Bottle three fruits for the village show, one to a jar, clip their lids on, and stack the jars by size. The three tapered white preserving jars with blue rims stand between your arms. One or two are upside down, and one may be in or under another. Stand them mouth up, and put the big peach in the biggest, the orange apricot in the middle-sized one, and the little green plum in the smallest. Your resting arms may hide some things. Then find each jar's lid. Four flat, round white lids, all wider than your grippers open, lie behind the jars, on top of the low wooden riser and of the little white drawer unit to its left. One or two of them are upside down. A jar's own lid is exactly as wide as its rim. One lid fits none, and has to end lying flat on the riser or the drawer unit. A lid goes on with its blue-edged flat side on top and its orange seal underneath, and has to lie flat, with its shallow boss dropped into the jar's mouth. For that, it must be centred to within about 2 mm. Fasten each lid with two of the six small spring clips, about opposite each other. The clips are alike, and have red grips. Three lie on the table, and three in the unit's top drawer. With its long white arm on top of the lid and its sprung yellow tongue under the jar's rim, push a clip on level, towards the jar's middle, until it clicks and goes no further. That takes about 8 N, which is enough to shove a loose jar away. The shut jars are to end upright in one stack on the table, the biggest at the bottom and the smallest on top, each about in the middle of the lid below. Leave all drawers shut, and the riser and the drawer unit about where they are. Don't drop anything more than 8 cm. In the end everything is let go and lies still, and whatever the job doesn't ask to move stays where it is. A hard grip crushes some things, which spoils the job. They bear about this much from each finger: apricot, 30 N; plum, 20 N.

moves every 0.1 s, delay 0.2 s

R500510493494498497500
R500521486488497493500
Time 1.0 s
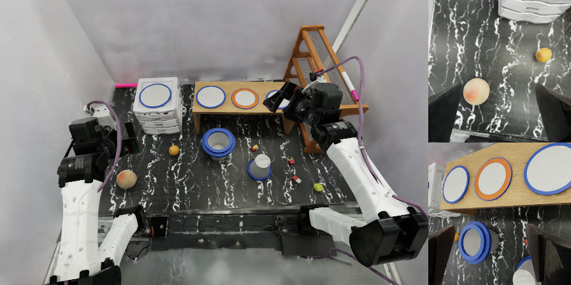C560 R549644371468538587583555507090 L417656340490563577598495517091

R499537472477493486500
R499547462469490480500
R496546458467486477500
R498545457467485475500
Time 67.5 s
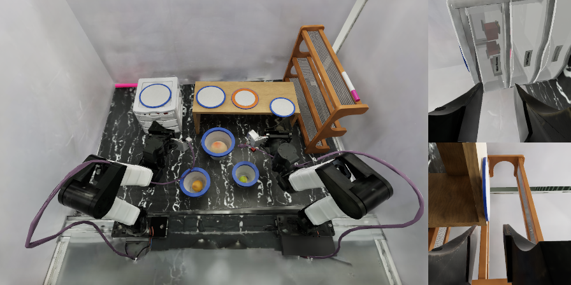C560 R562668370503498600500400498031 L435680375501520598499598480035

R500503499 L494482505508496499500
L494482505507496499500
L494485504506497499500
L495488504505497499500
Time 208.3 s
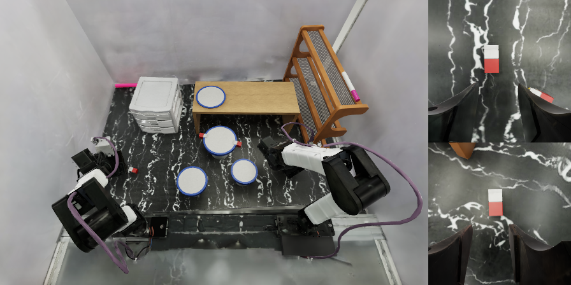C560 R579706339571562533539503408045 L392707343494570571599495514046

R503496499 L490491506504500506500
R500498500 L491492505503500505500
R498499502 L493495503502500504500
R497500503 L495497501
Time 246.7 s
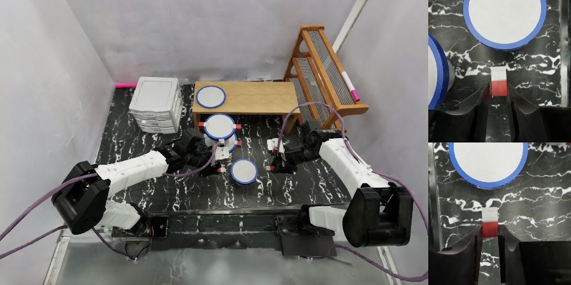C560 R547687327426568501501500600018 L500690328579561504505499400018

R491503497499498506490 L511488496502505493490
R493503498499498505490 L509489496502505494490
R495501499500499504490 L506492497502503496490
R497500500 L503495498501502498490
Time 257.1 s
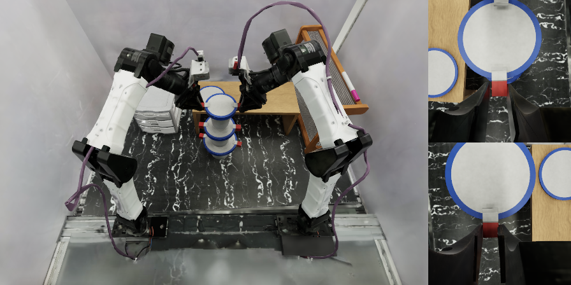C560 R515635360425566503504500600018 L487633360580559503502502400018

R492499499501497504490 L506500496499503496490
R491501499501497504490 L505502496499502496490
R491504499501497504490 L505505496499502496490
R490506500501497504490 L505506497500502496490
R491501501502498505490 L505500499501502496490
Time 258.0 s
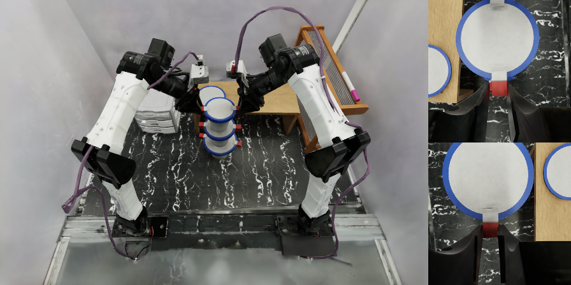C560 R514639360426567501504503600018 L486637359580560500502498400018

R493500499504498505490 L508501500503502496490
R493500499503498505490 L508501500502502496490
R493502500503498504490 L507504500502502496490
R493505501502498504490 L507507500501502497490
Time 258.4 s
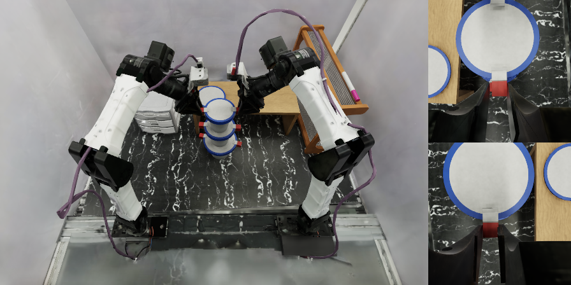C560 R514640360425566502504502600018 L486637359581559501502499400018

R493506501502497504490 L507507500501502497490
R493508501501498503490 L508509501500502498490
R493510502501498503490 L508511501500502498490
R500500500500500500490 L500500500500500500490
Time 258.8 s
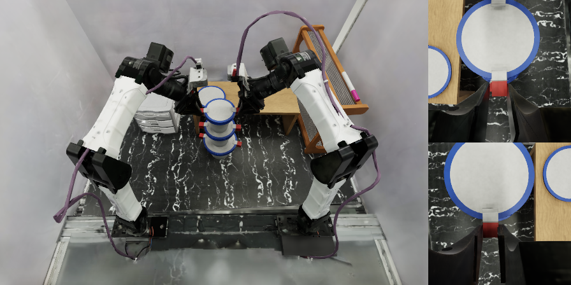C560 R514640360424565503504500600018 L486638359581558502502501400018

hold
R501500500 L499500500
R501502501
R501504501 L500504501
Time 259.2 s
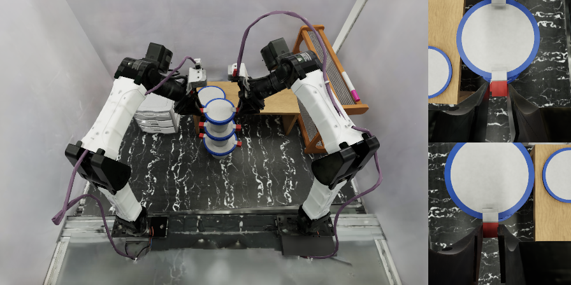C560 R514639359424565503503499600018 L486637359582557502501502400018

R501504501 L500504501
R501504501 L500504501
R501504501 L500504501
R502504501 L499503501
R502503501500500500521 L499503501499500500522
R502502501500500500521 L499502501499500500522
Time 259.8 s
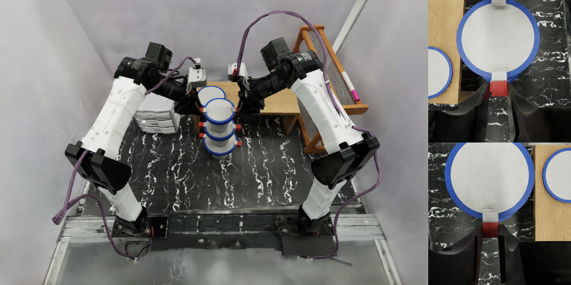C560 R514639359424565503503500600018 L486637359582558502501502400018

R502501501500500500520 L499501500500500500520
R507504502500502497500 L496502502
R514504501499502496500 L491501501500498503500
R518502499499502495500 L487499499500499503500
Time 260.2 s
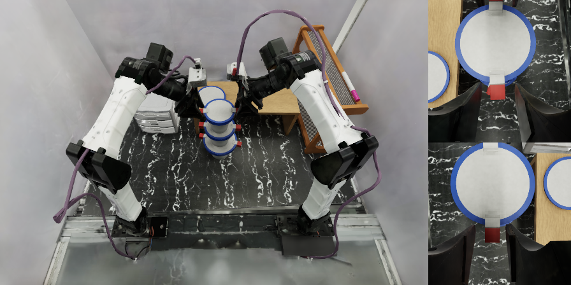C560 R512638359422562501501500600038 L487637358583556499499500400038

R525497500499502496500 L479494498499499503500
R532491502500503496500 L472490499499498503500
R543492502499508495540 L460494499498493505540
R550498498497511494540 L453499496497489507540
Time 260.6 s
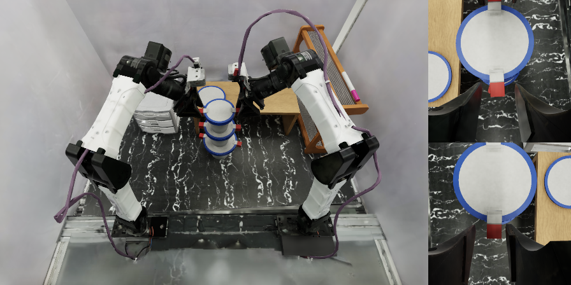C560 R513638358422563500500499600038 L486636358583556499498502400038

R557510498496526493540 L445511496496474510540
R562514499498539492514 L438516497497461512514
R566518493500548492509 L434521491497451513509
R566514495504552492500 L433518493500447512500
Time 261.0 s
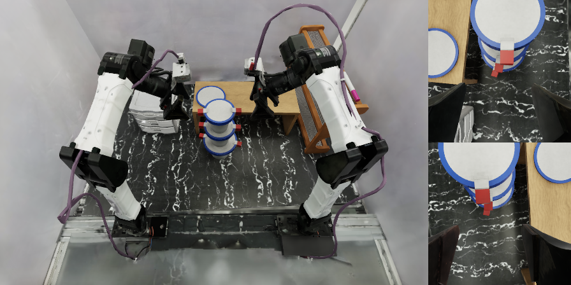C560 R526638360424565509513501599084 L473636359581559508511499401085

R566518497504553495500 L435521496501445509500
R566523500503554497500 L435526498500444506500
R565526501502553499500 L436528499501444503500
R564525501503553501500 L436526499502444501500
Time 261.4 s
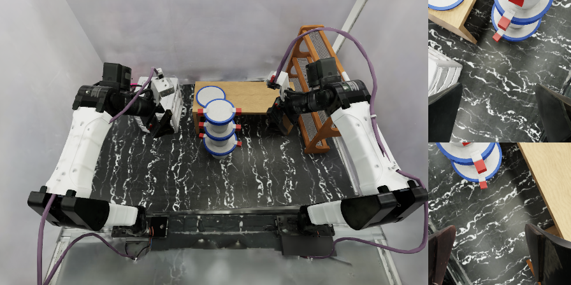C560 R543643352437568538552500585089 L457642352565566537550499414090

R562524497504550502500 L438525496504447500500
R561525493505547502500 L441525493505450499500
R551520494504539501500 L451522494504459499500
R542516496504531500500 L460518496504468500500
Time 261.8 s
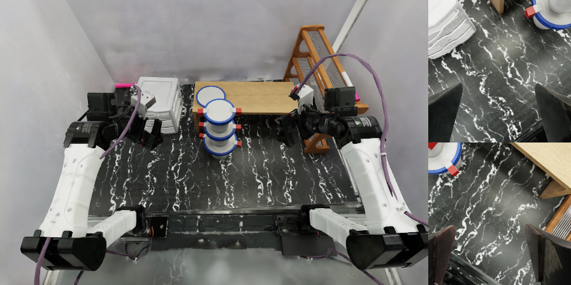C560 R558652348458567561583501556089 L442652347543566561583498444090

R529509503502521499500 L472508503503478501500
R522508505501515498500 L479506506502484502500
R517505506500511498500 L483504507501488502500
R515505505500510497500 L485504506501489502500
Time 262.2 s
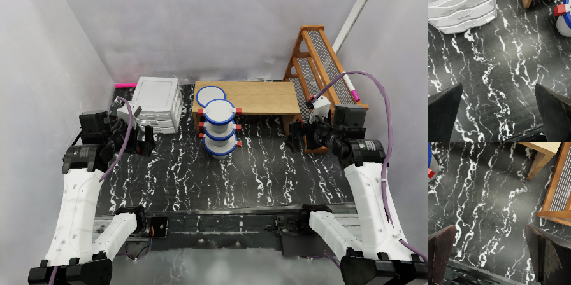C560 R567656345471564572594502535089 L434655343529563572594497465090

R515506504500509497500 L485504505501490502500
R515506504500509497500 L486505505501490503500
R513505503500507497500 L487504504501492503500
R510502502500506498500 L490501503501494502500
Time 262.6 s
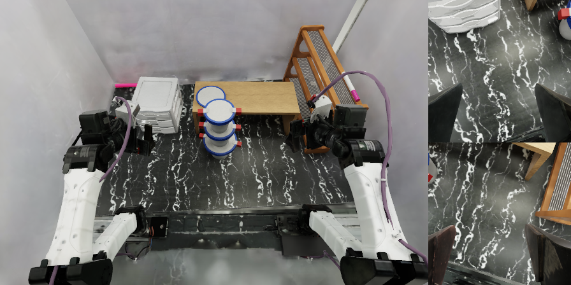C560 R568656345473563573595503533089 L433656344526563573595497469090

R506499501500503498500 L494499502501497502500
R503500500 L497499501
hold
hold
